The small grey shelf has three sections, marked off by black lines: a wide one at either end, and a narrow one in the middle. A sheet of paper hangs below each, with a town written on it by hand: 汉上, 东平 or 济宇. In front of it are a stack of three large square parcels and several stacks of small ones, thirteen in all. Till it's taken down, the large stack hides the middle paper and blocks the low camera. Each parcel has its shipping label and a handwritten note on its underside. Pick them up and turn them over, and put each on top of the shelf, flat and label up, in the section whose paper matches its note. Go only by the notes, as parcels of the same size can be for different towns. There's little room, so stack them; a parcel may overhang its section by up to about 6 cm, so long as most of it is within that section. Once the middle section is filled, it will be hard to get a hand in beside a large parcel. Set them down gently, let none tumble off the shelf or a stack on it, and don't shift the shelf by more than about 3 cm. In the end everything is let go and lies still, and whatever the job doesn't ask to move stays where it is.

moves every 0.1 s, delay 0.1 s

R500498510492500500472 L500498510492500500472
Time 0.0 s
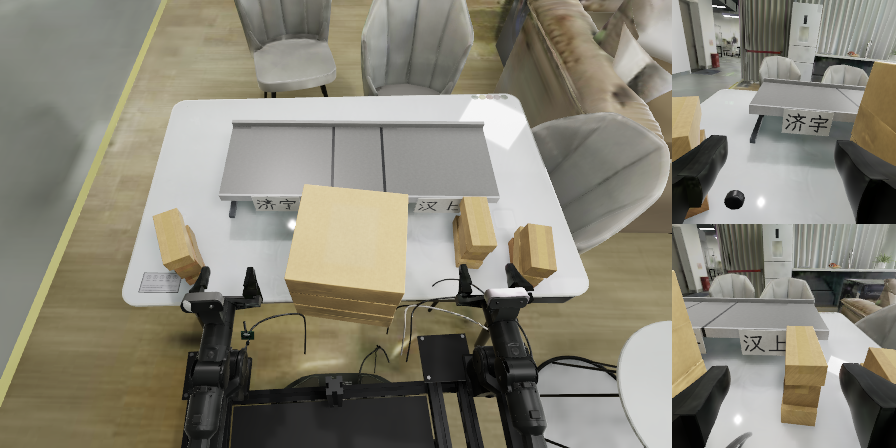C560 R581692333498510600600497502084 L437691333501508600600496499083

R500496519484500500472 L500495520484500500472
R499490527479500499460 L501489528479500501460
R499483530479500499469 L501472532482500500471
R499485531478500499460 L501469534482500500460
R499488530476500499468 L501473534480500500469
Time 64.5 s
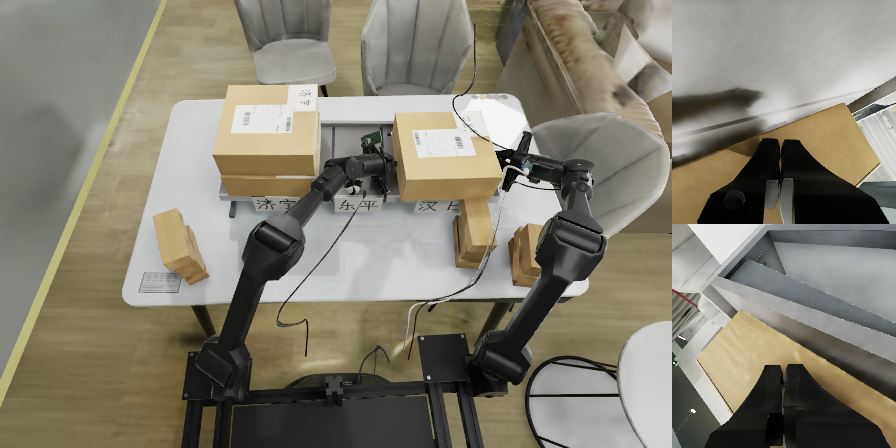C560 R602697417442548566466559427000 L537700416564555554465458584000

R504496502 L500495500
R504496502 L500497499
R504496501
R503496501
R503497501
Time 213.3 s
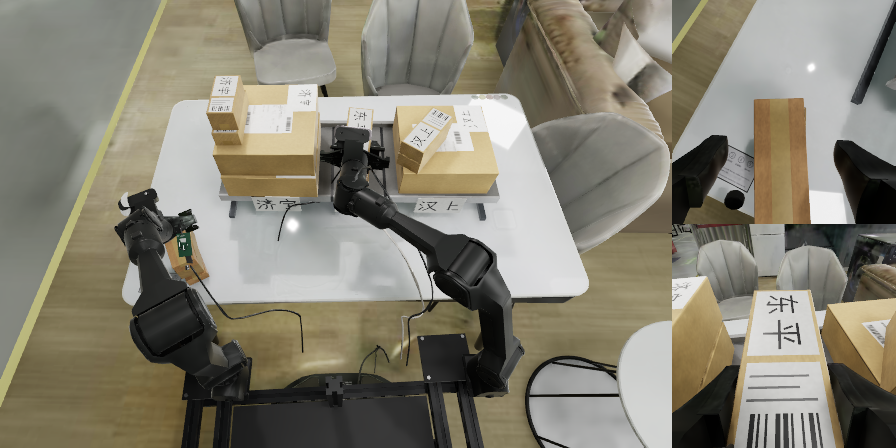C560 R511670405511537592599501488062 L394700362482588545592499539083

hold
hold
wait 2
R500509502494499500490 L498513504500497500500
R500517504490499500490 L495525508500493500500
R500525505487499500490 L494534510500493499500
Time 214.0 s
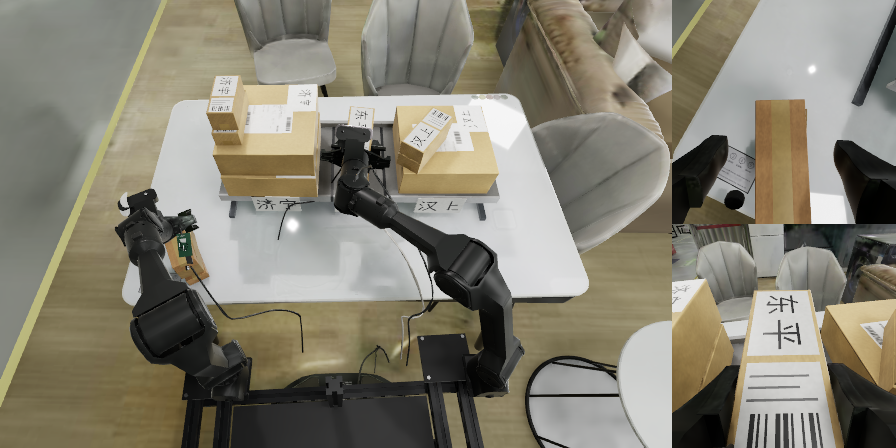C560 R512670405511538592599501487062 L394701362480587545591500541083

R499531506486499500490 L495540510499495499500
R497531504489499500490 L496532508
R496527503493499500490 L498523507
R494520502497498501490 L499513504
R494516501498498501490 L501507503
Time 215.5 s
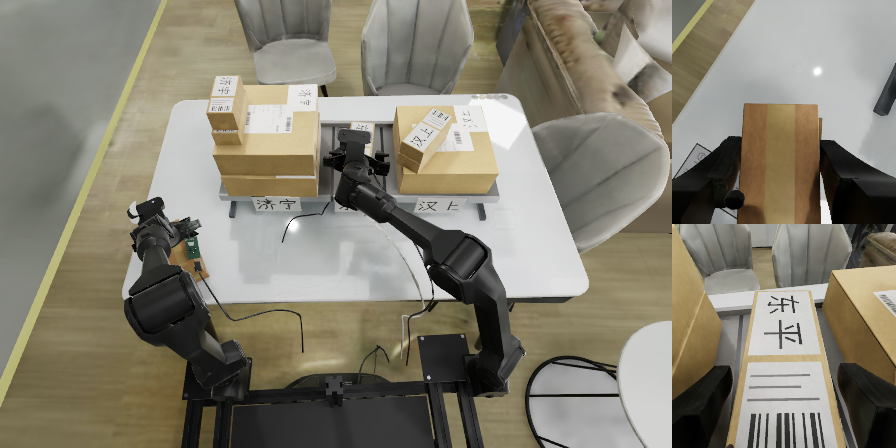C560 R513681406511551585599499487082 L392713366478587544589500545056

R499496495 L512478501502497495490
R499490491 L523469503505495490490
R500490491 L520470503506495492490
R501475485500501504500 L528466504508494489490
R502460480500501509500 L536464504509494486490
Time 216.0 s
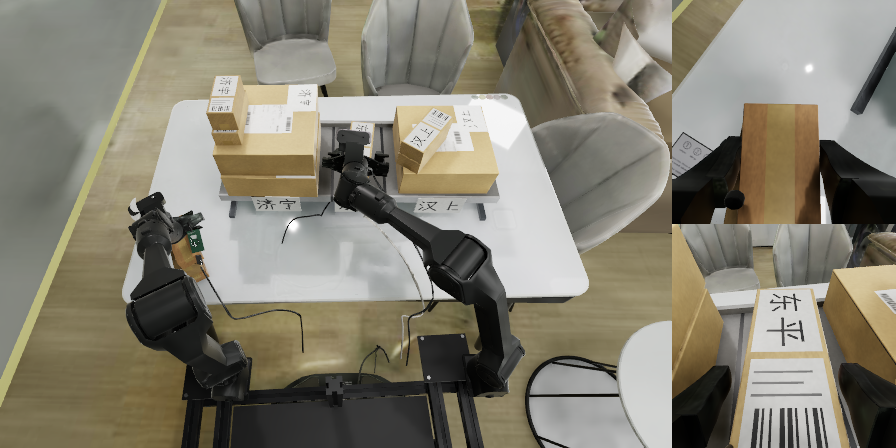C560 R512681405511551585599499488083 L397708366484588544587491549056

R504450477500501513500 L543464503509494483490
R504447477500501515500 L545465503510494482490
R504455481500500514500 L539470503508495484490
R503459481499499514500 L539474503508495483490
R502460481499498515500 L541476503507496482490
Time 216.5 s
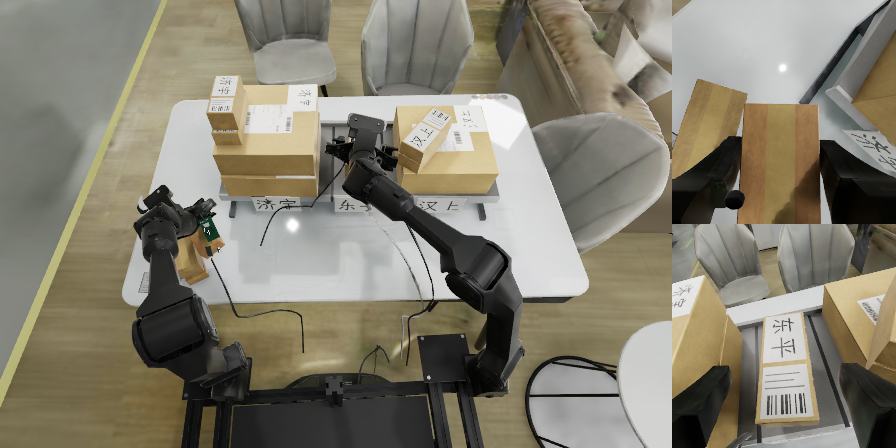C560 R513664399504552585598516486083 L412698368498586552578469554056

R501463483500498514500 L538478502507496483490
R500464481499497516500 L541482502507496482490
R498467479498497517500 L545485502507496480490
R496475482498497514500 L538488502505496483490
R493482480496497515500 L538488503505495481490
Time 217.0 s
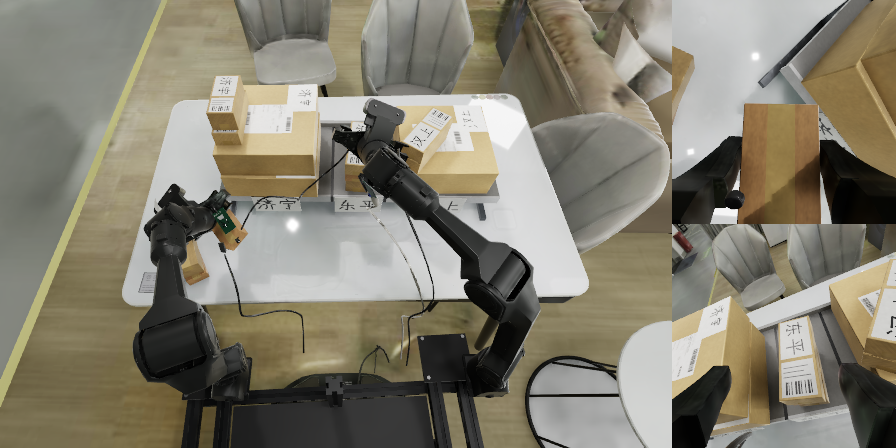C560 R514650391492554584593535486083 L427694369513581558566450556056

R490488478494497516500 L540487504506494479490
R489492482495497514500 L532489503506495483490
R486498479493497514500 L535486502506495481490
R482504476490497515500 L538483502506494479490
R482507479491497512500 L532484502505495483490
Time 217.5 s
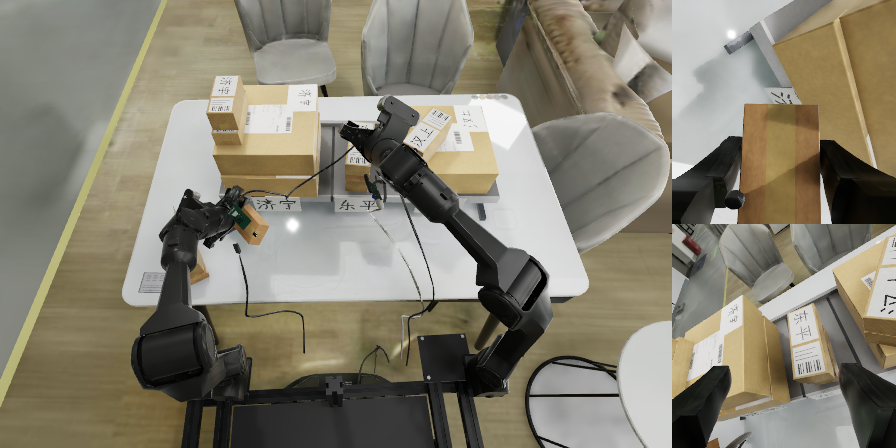C560 R514645384483557580586549483083 L441692370526574563549434557056

R480508477490497514500 L534481501505495481490
R479508474489497515500 L537478501505495479490
R481507478490497513500 L531480500504496482490
R480503475490497515500 L533477498504496480490
R480500472489497517500 L536474497504495478490
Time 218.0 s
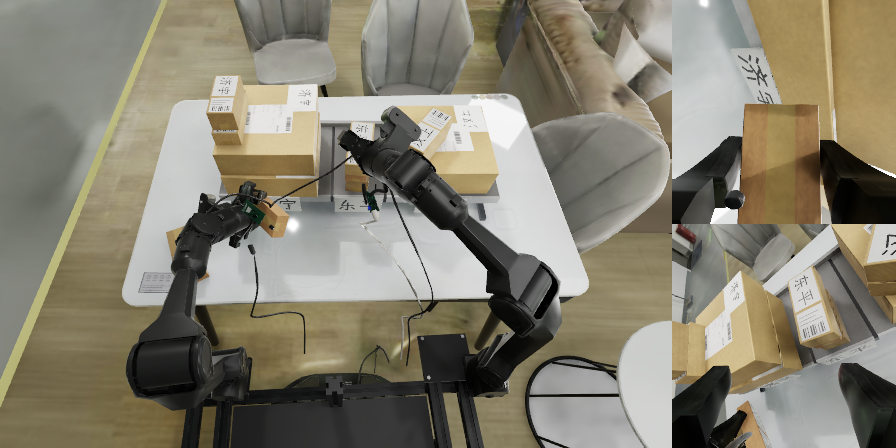C560 R511647376475563573578558477083 L452688371535565567532424556056

R481500476491497514500 L530477497504496481490
R480496474491496516500 L531473496504497480490
R479494470490496517500 L533470495504496478490
R480496476491496515500 L527474495503498481490
R479494474491496516500 L527470495503497479490
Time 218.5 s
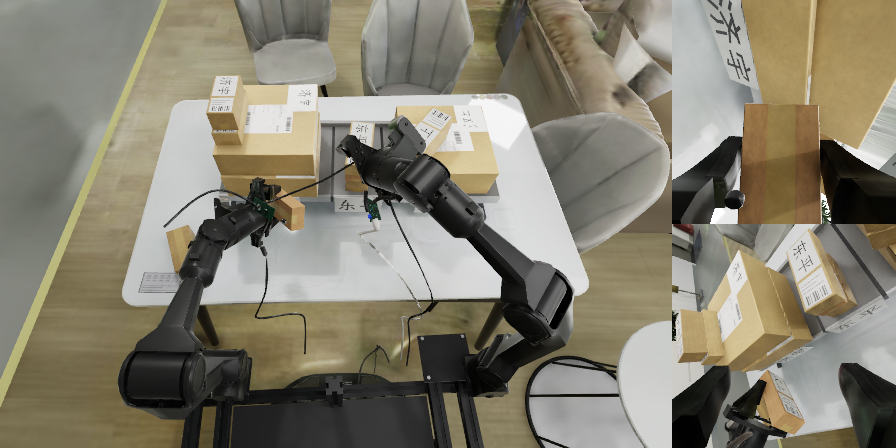C560 R508644366462565566565569469083 L465681371545552573508416554056

R478494471489495518500 L528465494504497478490
R479496475491495515500 L524469494503498481490
R478494475491495516500 L523467493503499481490
R477494477491495515500 L521468492502499481490
R476493477491495516500 L522467491502500482490
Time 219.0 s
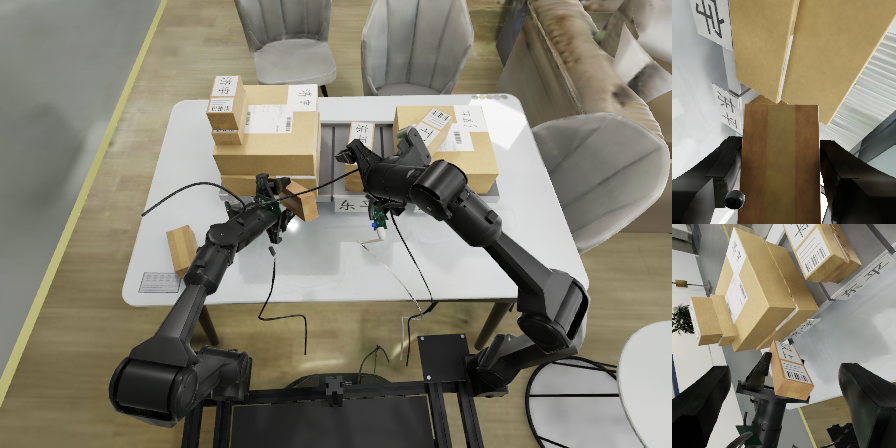C560 R506641357452565559554575461083 L473672370550539577487415551056

R477495482493495513500 L517472492502501485490
R478495484494496512500 L515474492502501486490
R478496486494496512500 L514474492502502488490
R478496486494496512500 L514475491502502489490
R479496487495495511500 L513477492502503490490
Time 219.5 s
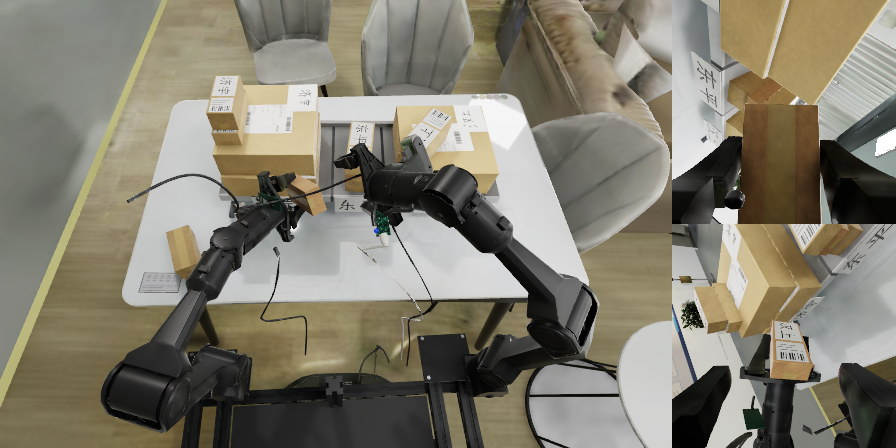C560 R505639351445564554546577456083 L478667369552531579473418550056

R479497488495495510500 L512477492502503490490
R479497489496496509500 L512477492502503490490
R479497489495496510500 L513476492502503490490
R479497490495496510500 L513476492502503490490
R480497492496496508500 L511479492502504492490
